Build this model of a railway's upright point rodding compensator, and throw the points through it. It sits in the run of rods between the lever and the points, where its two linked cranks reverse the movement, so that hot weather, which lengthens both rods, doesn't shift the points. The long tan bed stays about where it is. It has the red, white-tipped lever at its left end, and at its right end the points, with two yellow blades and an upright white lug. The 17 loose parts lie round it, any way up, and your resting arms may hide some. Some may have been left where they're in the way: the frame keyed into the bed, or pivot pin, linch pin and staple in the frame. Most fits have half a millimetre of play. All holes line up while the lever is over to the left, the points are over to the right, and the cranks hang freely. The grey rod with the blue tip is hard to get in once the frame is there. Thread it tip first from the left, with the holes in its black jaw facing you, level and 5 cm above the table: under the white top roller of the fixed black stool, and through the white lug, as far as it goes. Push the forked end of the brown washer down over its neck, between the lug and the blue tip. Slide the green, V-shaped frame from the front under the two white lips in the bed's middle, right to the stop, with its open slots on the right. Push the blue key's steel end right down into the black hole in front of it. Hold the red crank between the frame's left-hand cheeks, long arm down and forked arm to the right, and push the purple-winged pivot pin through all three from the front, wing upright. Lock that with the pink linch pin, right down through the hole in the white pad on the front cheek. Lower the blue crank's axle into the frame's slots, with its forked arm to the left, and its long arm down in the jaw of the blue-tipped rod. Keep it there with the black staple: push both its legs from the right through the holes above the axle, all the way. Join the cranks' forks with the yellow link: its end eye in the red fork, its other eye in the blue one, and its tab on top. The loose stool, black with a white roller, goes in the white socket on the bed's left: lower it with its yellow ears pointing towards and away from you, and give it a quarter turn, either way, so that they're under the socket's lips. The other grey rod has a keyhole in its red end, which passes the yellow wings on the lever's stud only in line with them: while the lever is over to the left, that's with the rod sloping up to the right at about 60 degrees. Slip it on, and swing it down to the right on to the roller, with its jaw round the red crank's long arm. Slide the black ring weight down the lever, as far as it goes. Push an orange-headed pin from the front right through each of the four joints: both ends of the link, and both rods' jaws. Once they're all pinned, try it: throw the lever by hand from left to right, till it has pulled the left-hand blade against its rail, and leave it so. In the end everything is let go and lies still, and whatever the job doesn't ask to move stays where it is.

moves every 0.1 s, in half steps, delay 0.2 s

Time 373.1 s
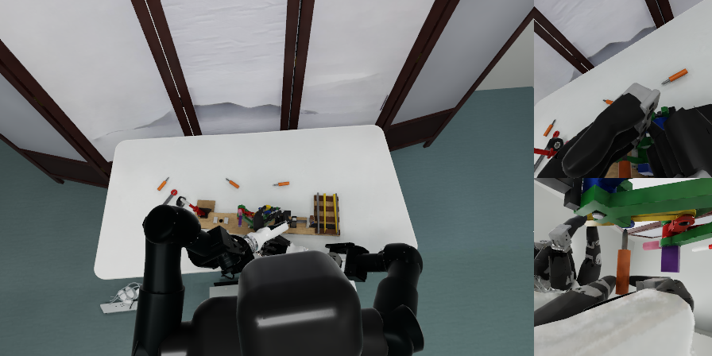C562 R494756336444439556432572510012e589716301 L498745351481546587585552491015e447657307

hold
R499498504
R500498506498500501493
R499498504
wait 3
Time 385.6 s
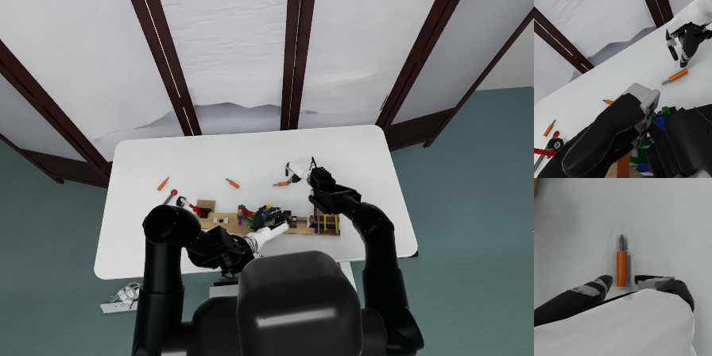C562 R518772397447585494485498599023e566694319 L498745351481546587585552491015e447657307

R500520500
R497524497
R496524495
R497516497
R497514497
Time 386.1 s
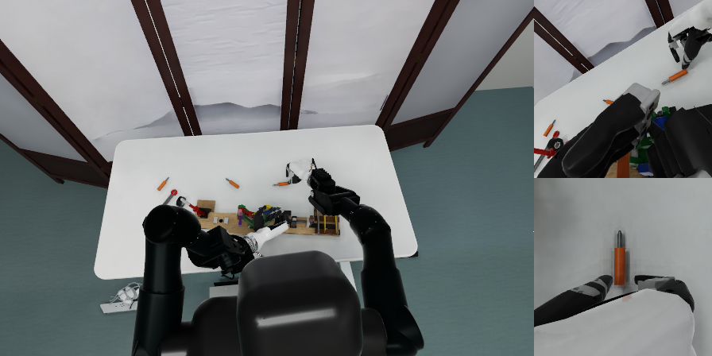C562 R518775398447585494485497599023e565697318 L498745351481546587585552491015e447657307

R497514497
R496516495
R496516495
R497516497
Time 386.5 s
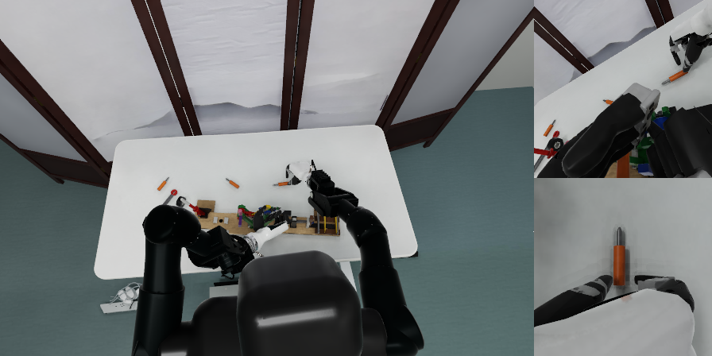C562 R518777398447585494485497599023e563699318 L498745351481546587585552491015e447657307

R497516497
R497512497
R496506495
R497502497
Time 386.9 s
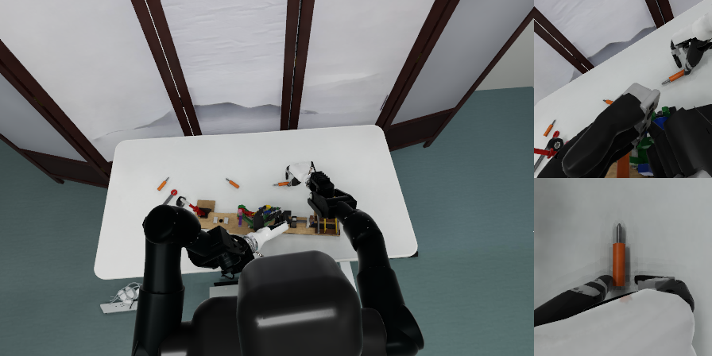C562 R518780398447585494485497599023e562702317 L498745351481546587585552491015e447657307

hold
hold
hold
R499500498500498500474
R499500498500498500474
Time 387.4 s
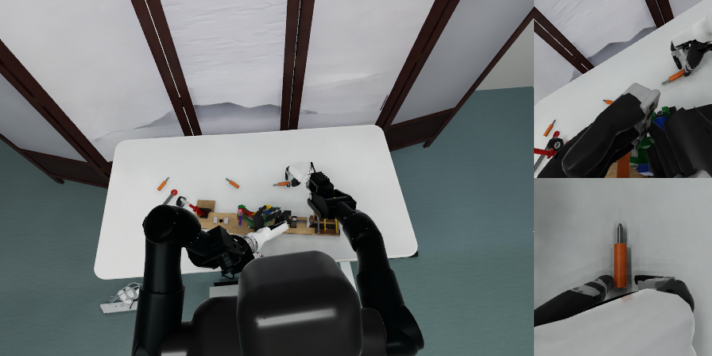C562 R518780397447585494485498599023e561703317 L498745351481546587585552491015e447657307

R500500500500500500494
R500500500500500500494
R500500500500500500494
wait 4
R500484500
R500466500
R502452506
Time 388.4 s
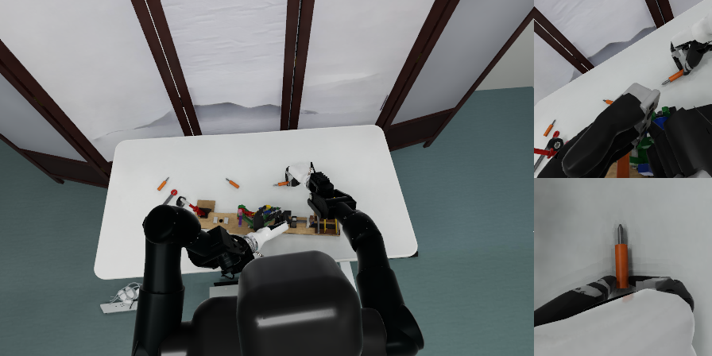C562 R518780396447585493484498599011e562701317 L498745351481546587585552491015e447657307

R503448508
R502466506
R502484506
R501496504
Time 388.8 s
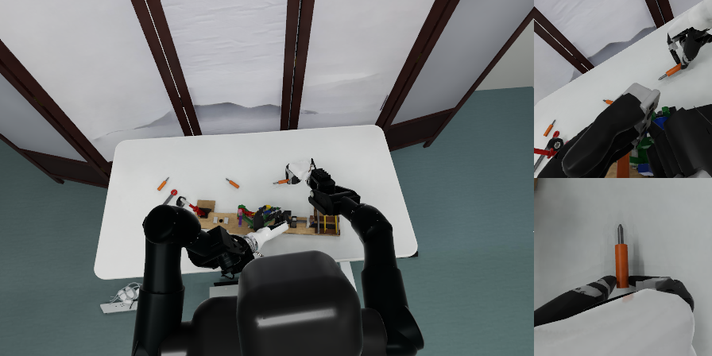C562 R518773396448585493484498599011e566695319 L498745351481546587585552491015e447657307

R499496503
R499498503
hold
hold
hold
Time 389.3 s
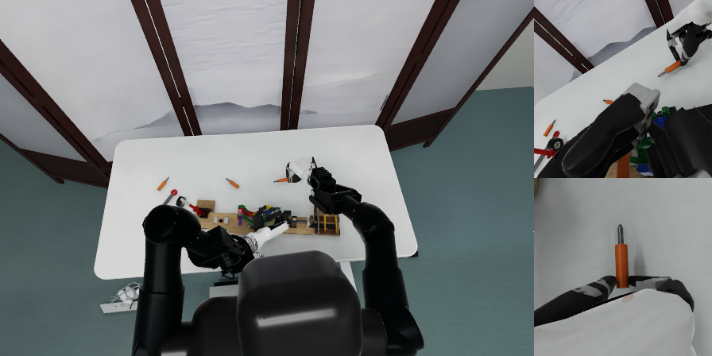C562 R518772397447585494484498599012e567693319 L498745351481546587585552491015e447657307

hold
R519466489497502503494
R539434477492506507494
R544430482486512514494
R533450479478516521494
R525468470474518522494
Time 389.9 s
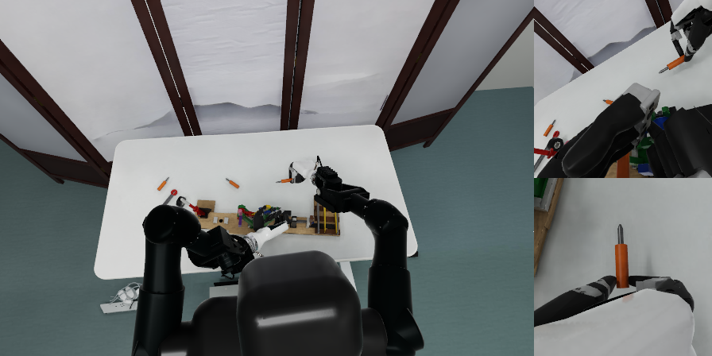C562 R521765393443582490487502599012e573686319 L498745351481546587585552491015e447657307

R524472466476518522494
R522474462476516522494
R522474460473516520494
R521476458473516520494
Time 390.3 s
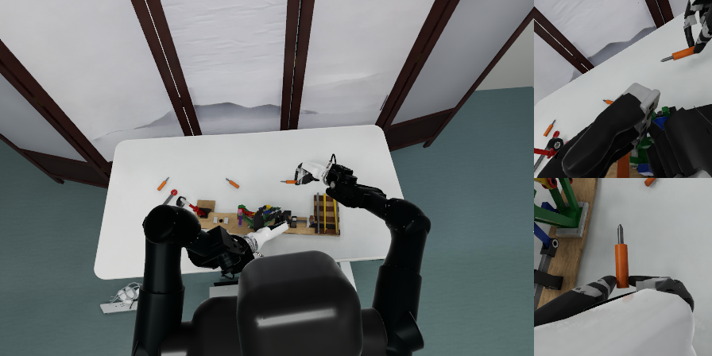C562 R526758387429568484497519598012e583681316 L498745351481546587585552491015e447657307

R518476455474516522494
R519480453474518522494
R520484450473518520494e538482475
R517484447473516520494e535482474
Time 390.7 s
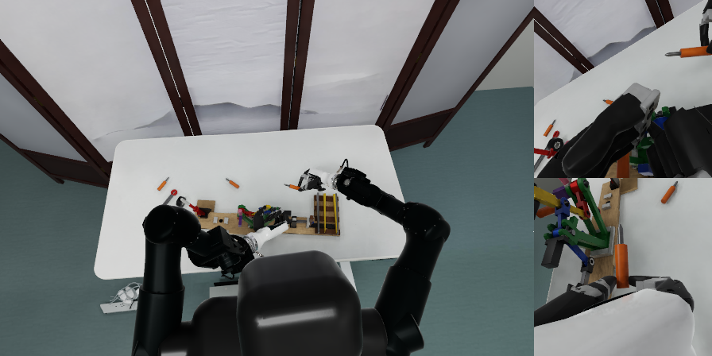C562 R529753377415549481503541591012e593677311 L498745351481546587585552491015e447657307

R512480446474514522494
R510484447474516522494
R510490447474518522494
R507490444474516522494
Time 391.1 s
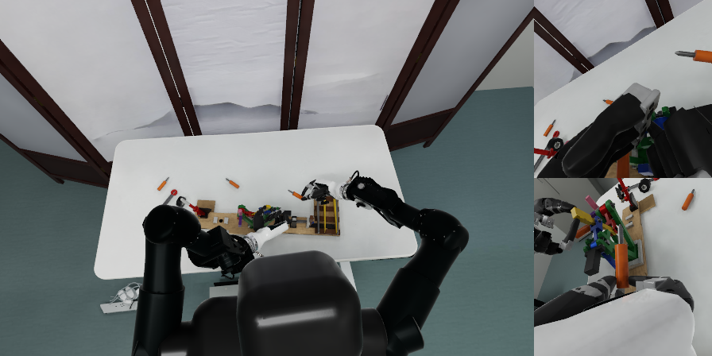C562 R531751367407533483505557582012e599675307 L498745351481546587585552491015e447657307

R508492442473516520494
R504492441472516521494
R502494442472516523494
R499496445474516522494
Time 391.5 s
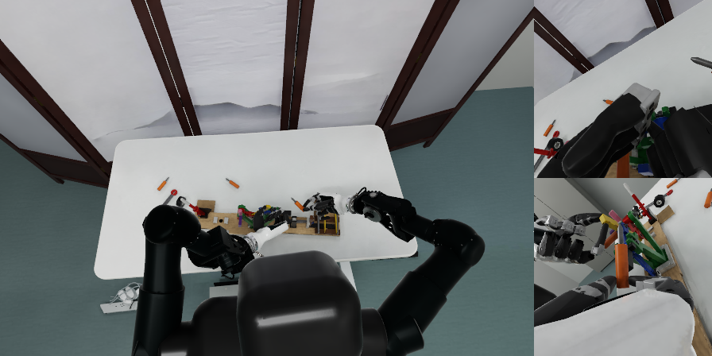C562 R532749354401512491503574567012e607675300 L498745351481546587585552491015e447657307

R497498450474516522494
R493500451472516523494
R490502448472516523494
R487504452472516521494
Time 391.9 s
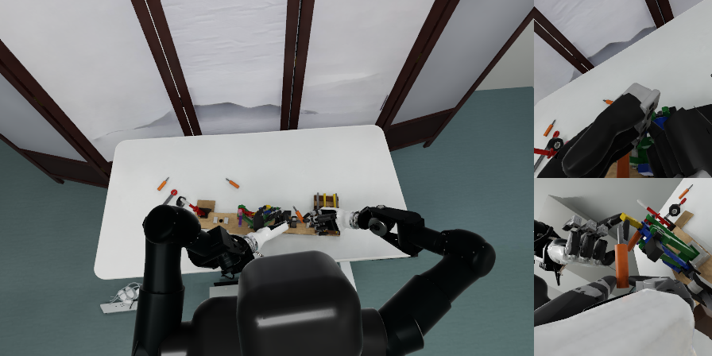C562 R531749345400496501497584554012e610677296 L498745351481546587585552491015e447657307

R483506455472516521494e503510497
R480508458472516523494
R473506461475514524494
R471512462472514523494
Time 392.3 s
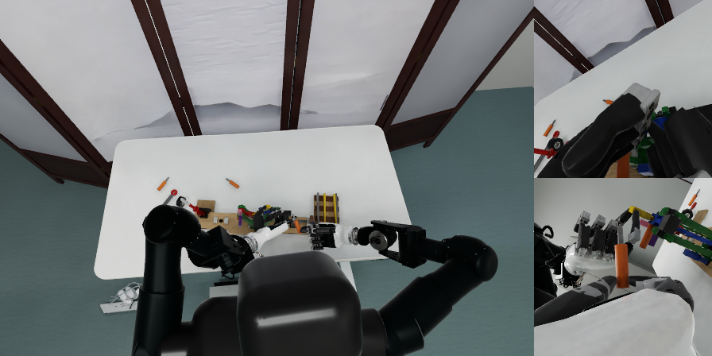C562 R527750335404479517486592535012e612680294 L498745351481546587585552491015e447657307

R467514463470514524494
R463514469472514523494
R460514472472514523494
R454516479470514524494
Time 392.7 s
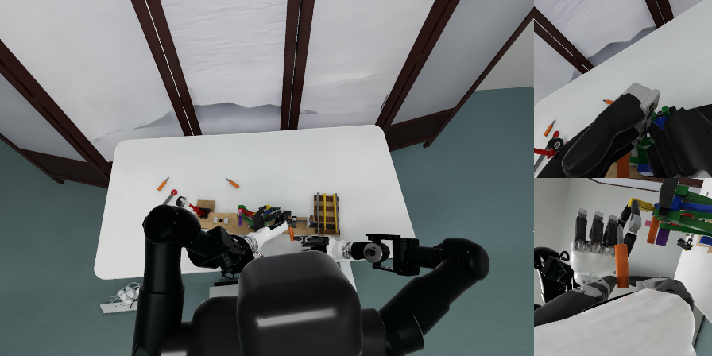C562 R522752329410469532475594522012e611686295 L498745351481546587585552491015e447657307

R451518482470514524494
R445522490473514525494
R443524495473514525494
R437528504482508515494
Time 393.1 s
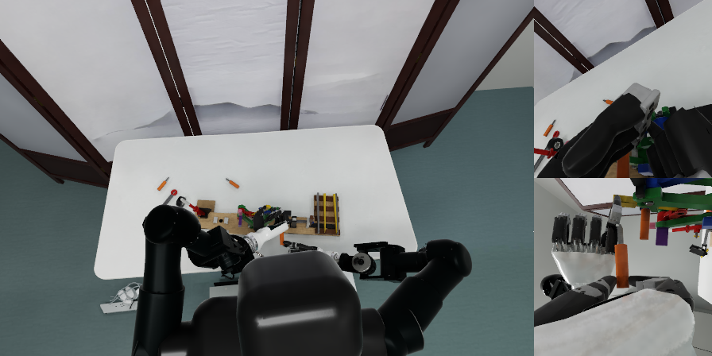C562 R512756326421462549460592507012e607696297 L498745351481546587585552491015e447657307

R431528510494500507494
R433524516497500503494
R452516509
R464514511e464514518
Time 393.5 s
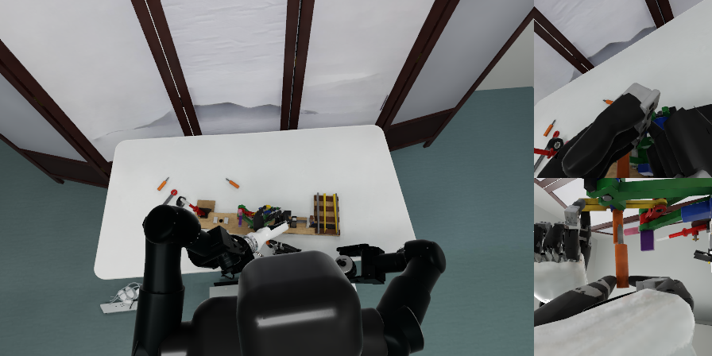C562 R499762329428461557452588500012e598707301 L498745351481546587585552491015e447657307

R470514517
R469508515
R474508512
R478508510
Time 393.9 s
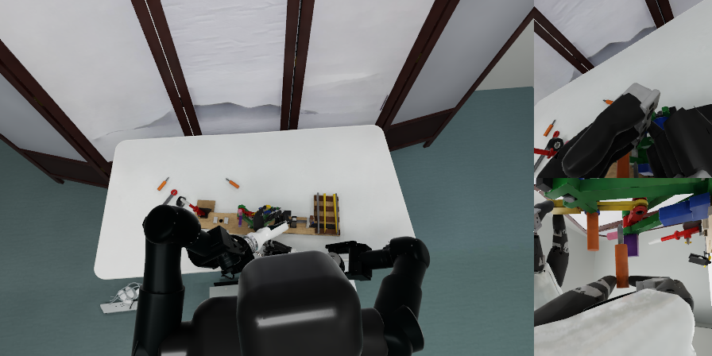C562 R493765331428461558452588499012e591710304 L498745351481546587585552491015e447657307

R484506508
R485504506
R488504507
R488504507
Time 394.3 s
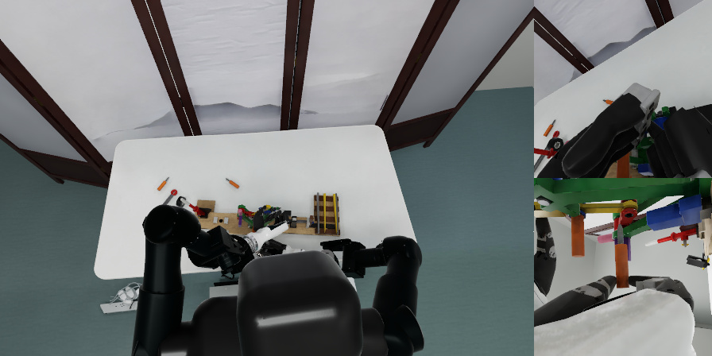C562 R490766334428461558452588499012e588712305 L498745351481546587585552491015e447657307

R489504506
R491502503
R494500502
hold
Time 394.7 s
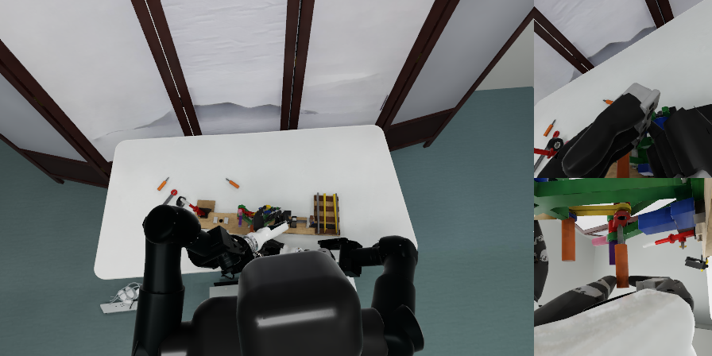C562 R488767335428461557452588499012e586713306 L498745351481546587585552491015e447657307

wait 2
R499500503
R500500506
R499500504
hold
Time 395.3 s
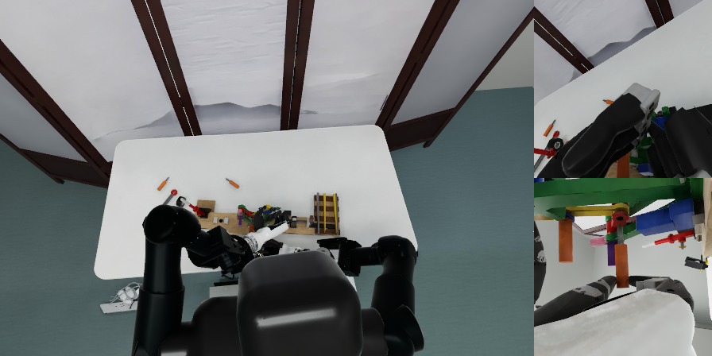C562 R487767335428461557452588499012e585713306 L498745351481546587585552491015e447657307

hold
hold
R502500506
R502500510
R500498513
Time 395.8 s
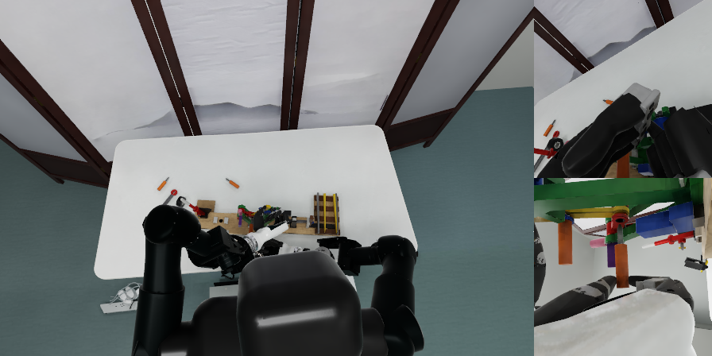C562 R487767336428461557452588499012e585713306 L498745351481546587585552491015e447657307

R500498511
R500500506
hold
hold
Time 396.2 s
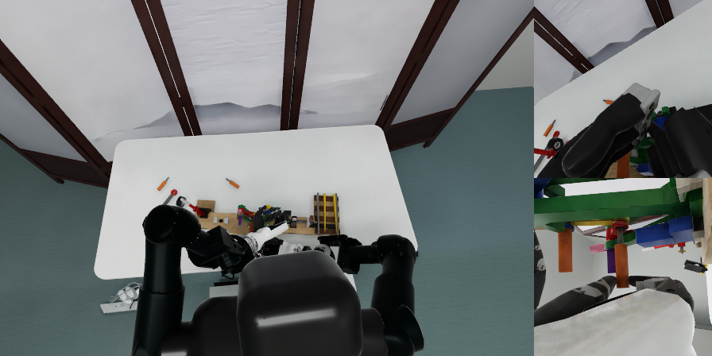C562 R487768338428461557452588499012e585713306 L498745351481546587585552491015e447657307

hold
R499498504
R499498509
R500498511
R500498511
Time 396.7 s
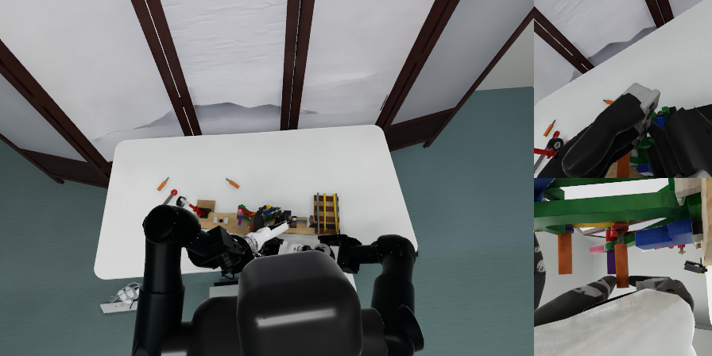C562 R488768339428461557452588499012e585713306 L498745351481546587585552491015e447657307

R499496509
R499496504
hold
hold
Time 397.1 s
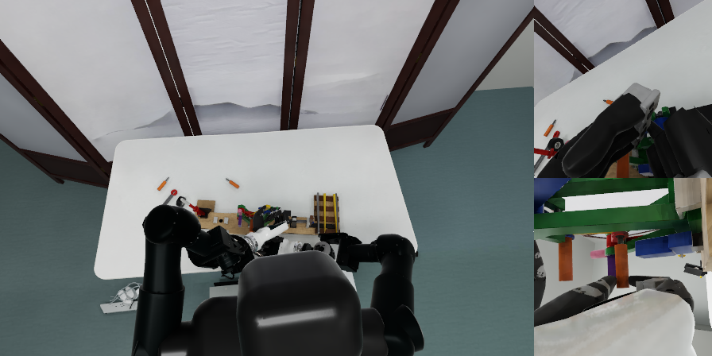C562 R488768340428461557452588499012e584713307 L498745351481546587585552491015e447657307

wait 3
L500500500500500500523
L500500500500500500523
L500500500500500500512
hold
hold
